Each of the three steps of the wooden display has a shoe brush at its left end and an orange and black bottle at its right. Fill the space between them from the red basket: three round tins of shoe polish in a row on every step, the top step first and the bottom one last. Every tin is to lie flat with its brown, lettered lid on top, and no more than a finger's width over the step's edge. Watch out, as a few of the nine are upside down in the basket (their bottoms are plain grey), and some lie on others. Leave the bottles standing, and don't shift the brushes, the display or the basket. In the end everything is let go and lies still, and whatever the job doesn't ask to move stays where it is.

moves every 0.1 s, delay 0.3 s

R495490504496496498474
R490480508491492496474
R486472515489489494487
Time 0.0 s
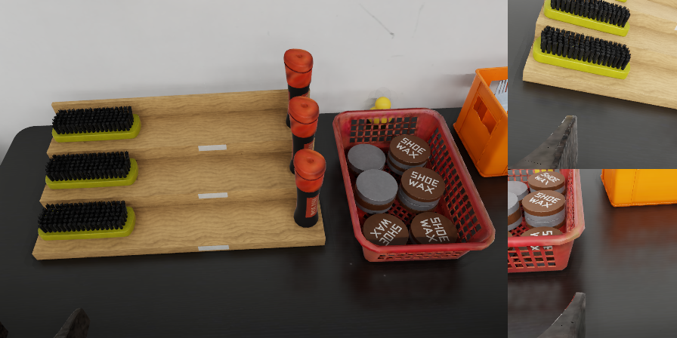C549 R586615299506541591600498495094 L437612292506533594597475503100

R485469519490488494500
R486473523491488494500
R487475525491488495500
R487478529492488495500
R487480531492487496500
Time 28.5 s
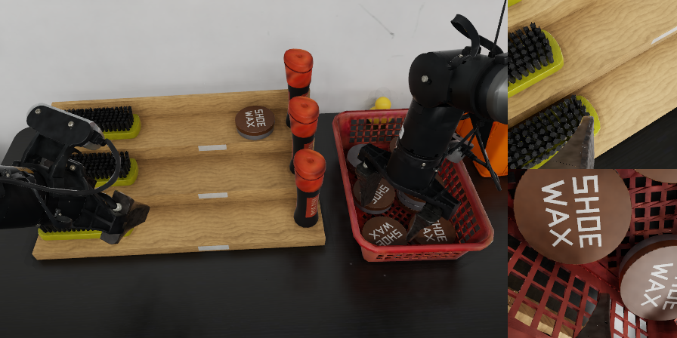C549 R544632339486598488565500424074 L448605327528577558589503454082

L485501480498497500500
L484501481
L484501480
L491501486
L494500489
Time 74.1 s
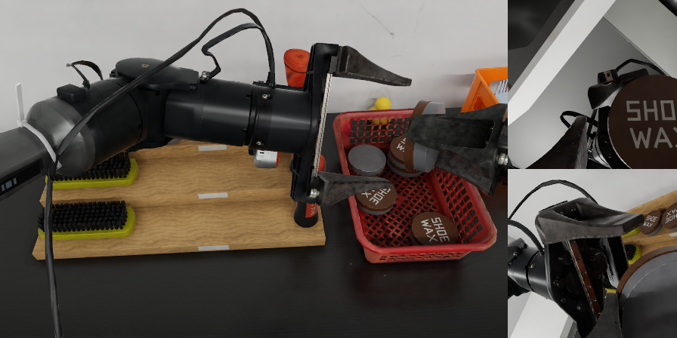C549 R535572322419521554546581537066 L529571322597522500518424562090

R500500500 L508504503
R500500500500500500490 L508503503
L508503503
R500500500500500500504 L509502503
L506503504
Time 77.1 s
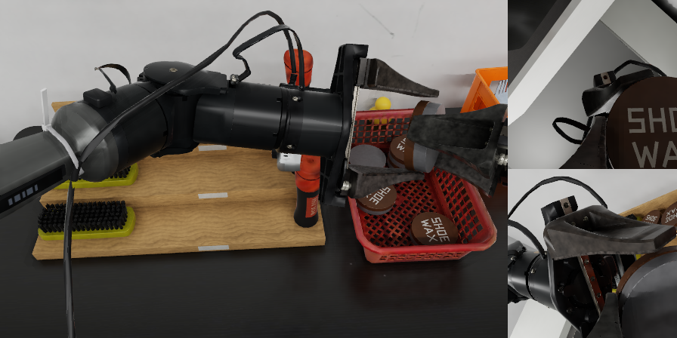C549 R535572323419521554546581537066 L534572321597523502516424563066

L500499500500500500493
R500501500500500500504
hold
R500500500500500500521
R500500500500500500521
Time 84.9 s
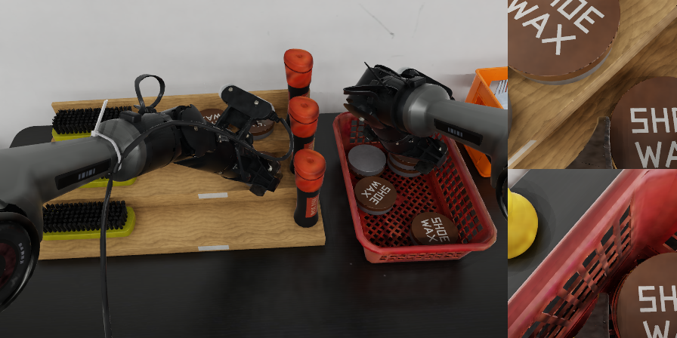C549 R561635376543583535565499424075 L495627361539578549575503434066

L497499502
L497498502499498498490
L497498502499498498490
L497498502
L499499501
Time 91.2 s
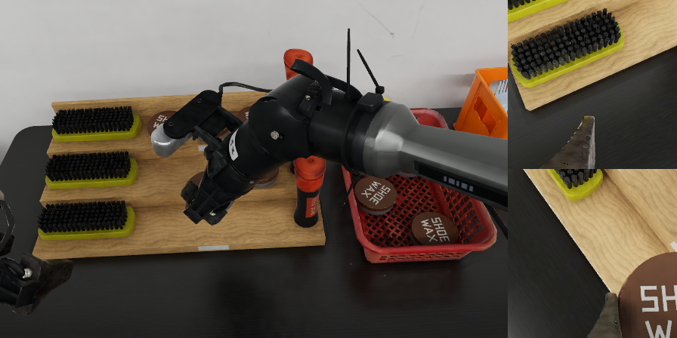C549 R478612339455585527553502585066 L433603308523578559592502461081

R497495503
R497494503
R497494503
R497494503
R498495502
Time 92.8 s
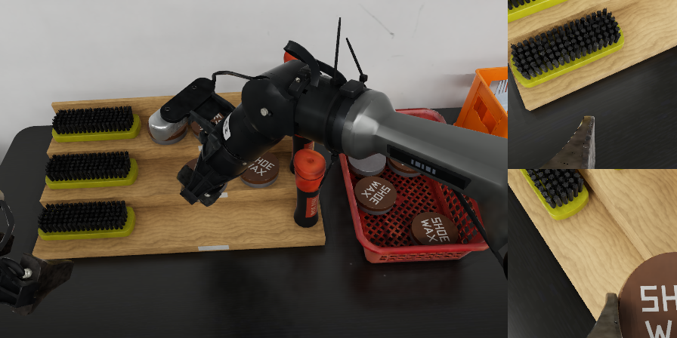C549 R476615349453584526552502585066 L433603308523578559592502461081

R499516532
R500518521
R500520509
R499518501
R498514500
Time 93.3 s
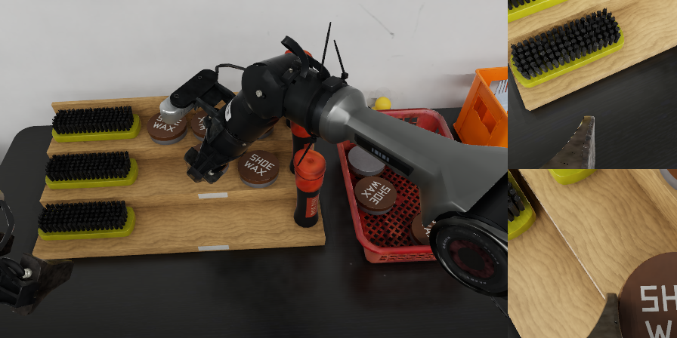C549 R475623363454585526552503585066 L433603308523578559592502461081

R498509500
R498505500
R498503499
R498502499
R498502499
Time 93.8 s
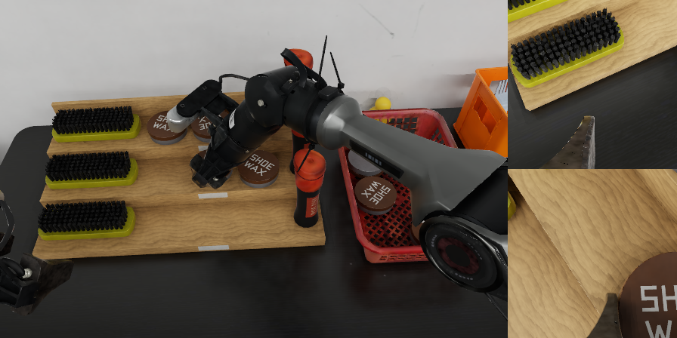C549 R475627363454585526552503585066 L433603308523578559592502461081

R498502499
R499501499500500501514
R499500500500500501511
R500499500500500500506
hold
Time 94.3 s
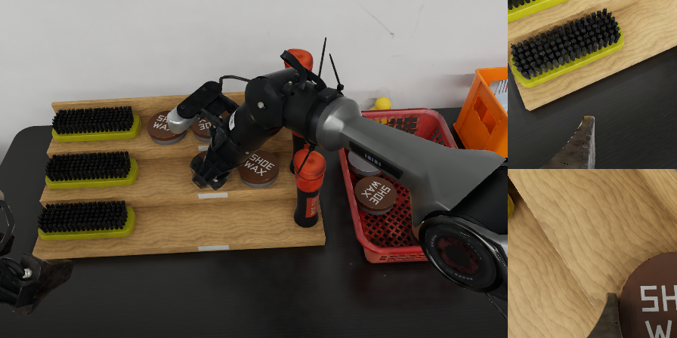C549 R475628363453585526552503585073 L433603308523578559592502461081

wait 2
R501485500
R501471500
R505454499503500499500
R509443499505500499500
R517442497505500498500
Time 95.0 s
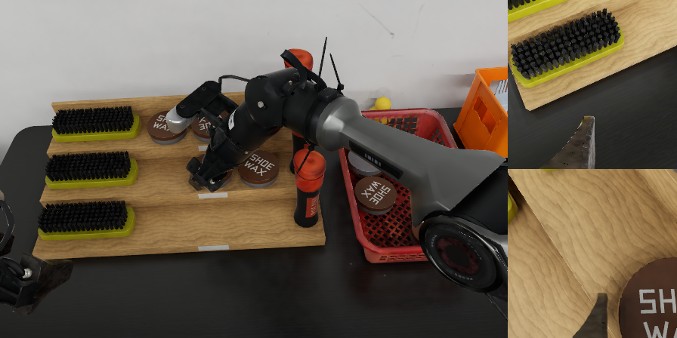C549 R475625363453584525552504585076 L433603308523578559592502461081

R523444494504500498500
R527455493503500498500
R530464495502501498500
R534473496501501497500
R536480495500501496500
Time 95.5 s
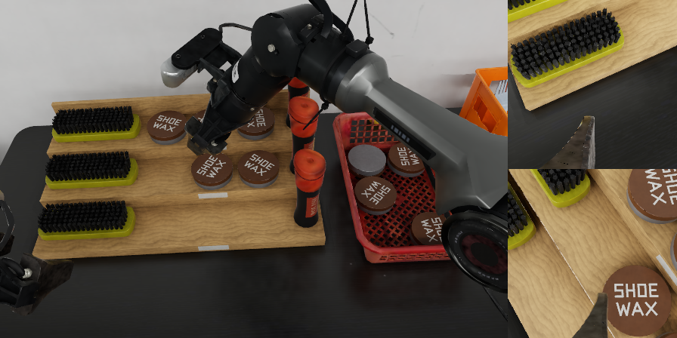C549 R481600362452582531551497586076 L433603308523578559592502461081

R539485494499501496500
R541487495499501496500
R542492496499501496500
R543495496498501496500
R543501497497501497500
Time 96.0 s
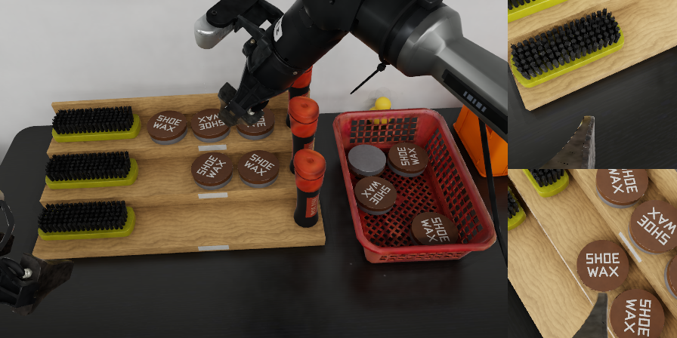C549 R495590361456583534553494585076 L433603308523578559592502461081

R543506499496501497500
R542511501496501497500
R541515503495501497500
R538521505495501497500
R536525507495502497500
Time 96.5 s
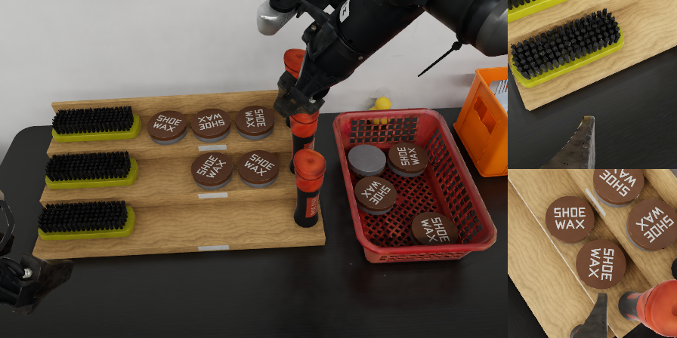C549 R511589362459585533555493584076 L433603308523578559592502461081

R533526507495502497500
R530528510495503498500
R528530513495503498500
R526534513494503498500
R523540514493503497500
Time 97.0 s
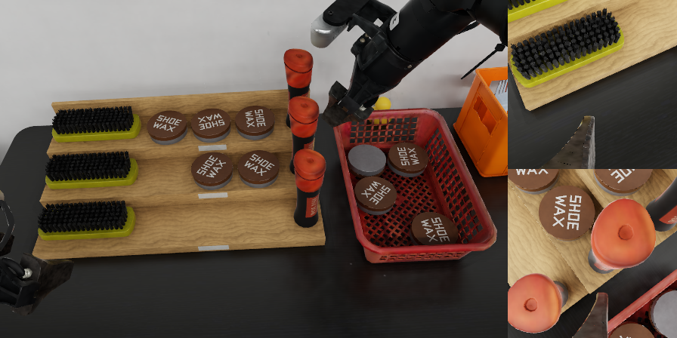C549 R528598366464589529557496582076 L433603308523578559592502461081

R520543515492503497500
R518541515492503497500
R515540516493504497500
R513535515494503497500
R511532512495503497500
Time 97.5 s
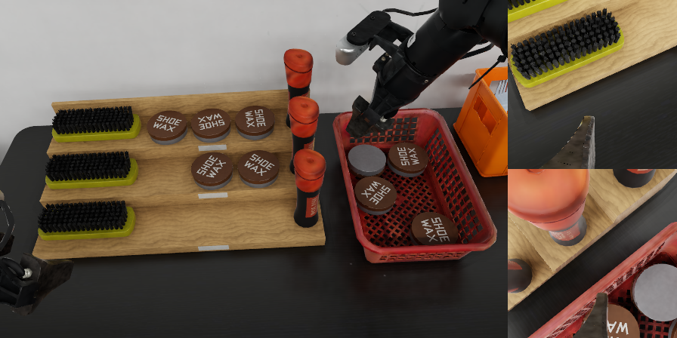C549 R536612371469592523561500579076 L433603308523578559592502461081

R510527510495503497500
R507519507497502498500
R505516504498502499500
R504515502
R503516502
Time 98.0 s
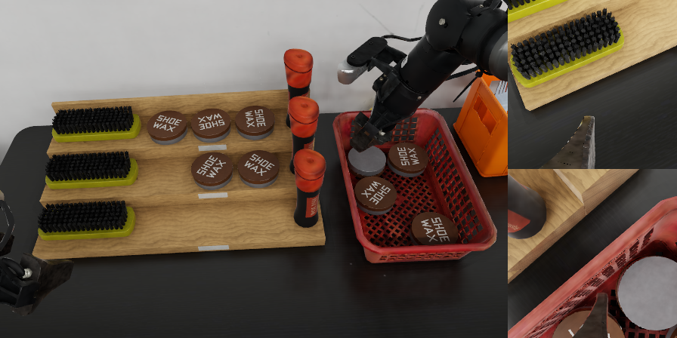C549 R539623376473594519563503577076 L433603308523578559592502461081

R503518501497501499500
R503519499497501499500
R503518499497501499500
R503516500
R503515500
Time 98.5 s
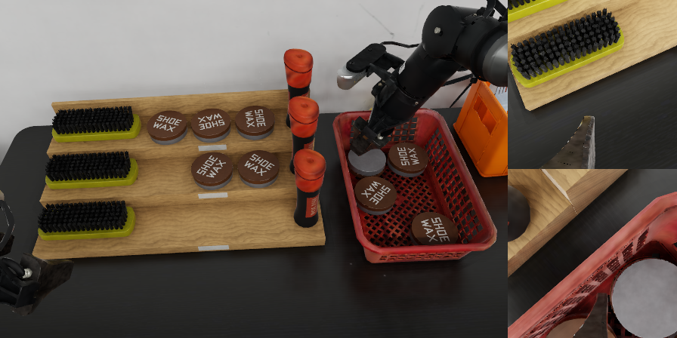C549 R540627377473594519564503577076 L433603308523578559592502461081

R503513499
R503511499
R503509498
R503509498
R503508498
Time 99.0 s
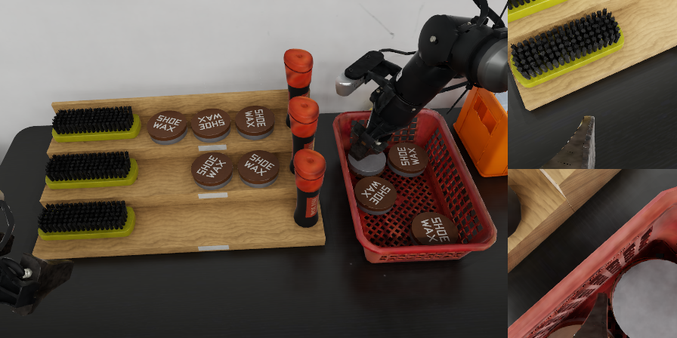C549 R540629377473595519564503576076 L433603308523578559592502461081

R503508499
R502506499
R502505499
R501503499
hold
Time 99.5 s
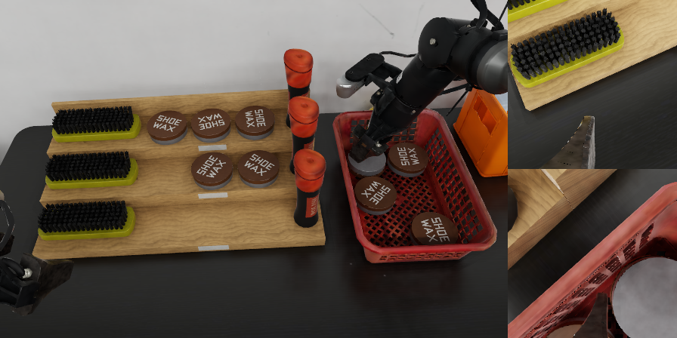C549 R540631377474595518565504576076 L433603308523578559592502461081

hold
hold
hold
R500507500500497500500 L512498501495498494514
R502515499500494500500 L524495502489495489514
R501520499500495500500 L533492503484492485507
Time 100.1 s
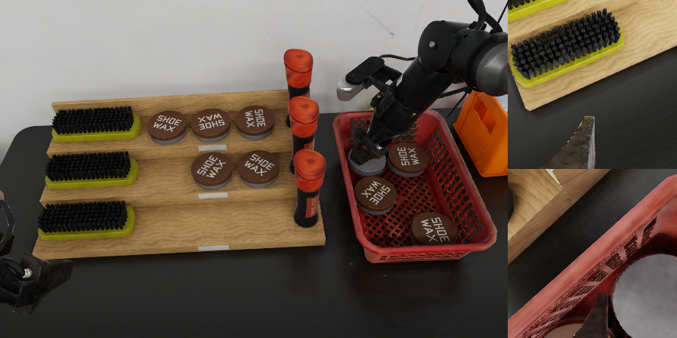C549 R541631376474595517564504576076 L433603308524578559592501461085

R500520499 L535491504482491484500
R498517500 L535492504481491484500
R497514500 L535492504481491484500
R497508500 L536492504481491484500
R497503500 L536492504481491484500
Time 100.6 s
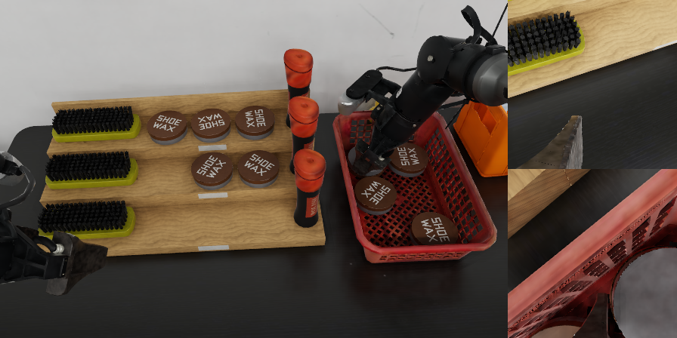C549 R542638376474595516560503580076 L445599309534581548593479470095

R497500500 L536491504481491484500
R498499500 L536490505481491483500
R498499500 L537489505481491483500
L537488505481491483500
R499499500500500500482 L537488505481492483500
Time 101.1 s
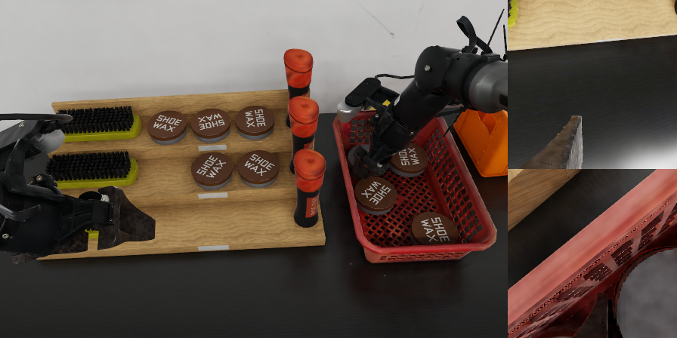C549 R541641376473595516561504580076 L461595311549581531586450493095

R499500500500500500482 L537487505481492483500
R500500500500500500492 L537487505481492483500
R500500500500500500493 L536486505481492483500
R499500500500500500493 L536486505481492483500
R500500500500500500493 L536486505481492483500
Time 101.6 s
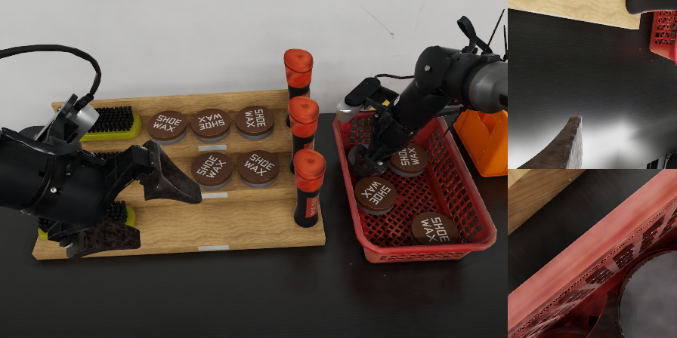C549 R541641376473595516561504579066 L474591314563575520573434516095

R500486500 L535486505481492483500
R499472500 L535486505481492483500
R498459496499502504490 L532487505483493484500
R497449493500504509490 L529487505485494486500
R496449491500505511504 L525489505487495488500
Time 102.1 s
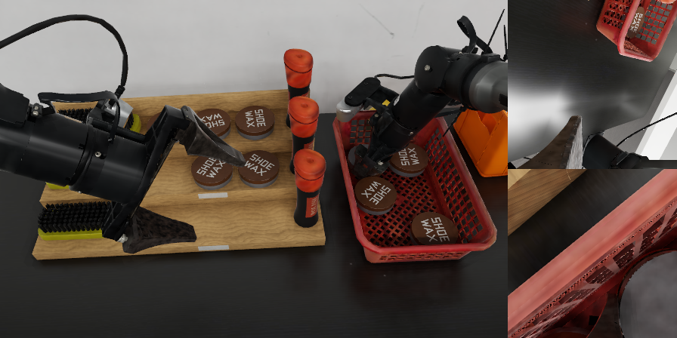C549 R541638376473595515560505579066 L488585316579560511550425544095

R496449489500507514500 L524489506487495488500
R495452483498508515490 L524490507487494488500
R495456481497508515490 L523490507488494489500
R494457478497508516504 L525488508487493488500
R493457477498508518500 L528488508485493486500
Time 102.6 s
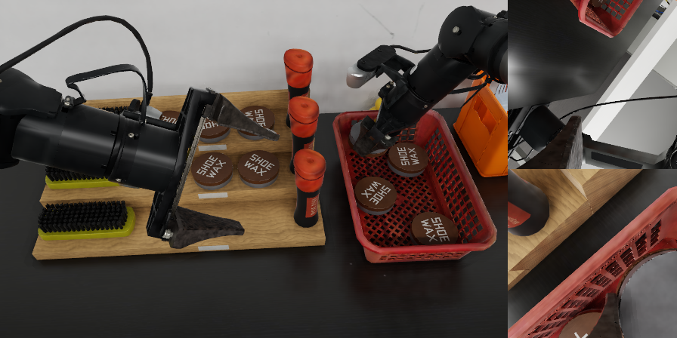C549 R539621373461590517565514575066 L497581317588548507535427559095

R495468482498506513490 L522491506488494489500
R495468481498507514490 L524491506487494489500
R494466478498508516504 L527490506484493487500
R493463473498509519500 L532490505483493486500
R492460473499510520490 L534489504483493486500
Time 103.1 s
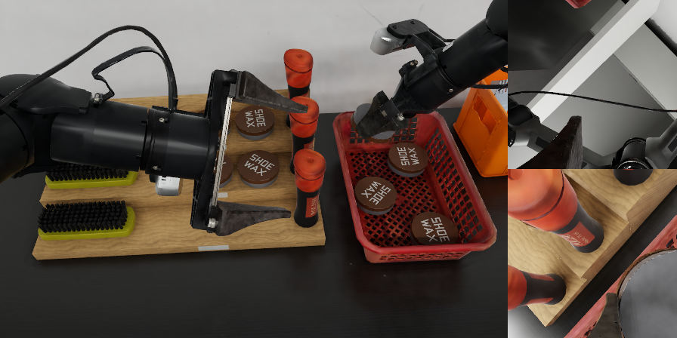C549 R537607365444581519568531566066 L506575319594532509516433573095

R492461473499511520490 L523494503488495491500
R492462472499511521504 L513500502493497496500
R492464470498511521500 L505504502496499499500
R492465469498511521490 L503506501497499501500
R492467467497511521490 L503506501
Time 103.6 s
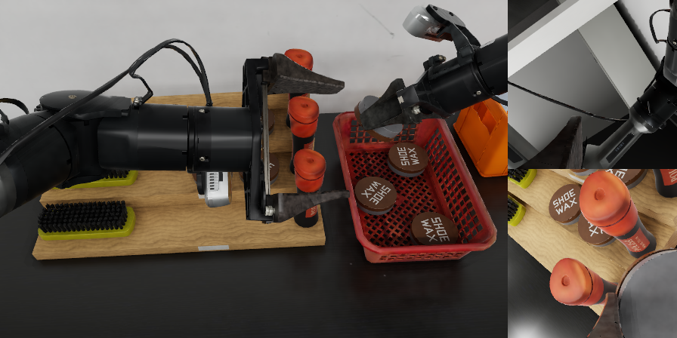C549 R534593353428565525566553554066 L515571320597519512501444583095

R492469466497511522504 L503506501
R492471465496511522500 L503505501
R492472465496511522490 L502503500
R495478477498508516490
R496480479498507515504
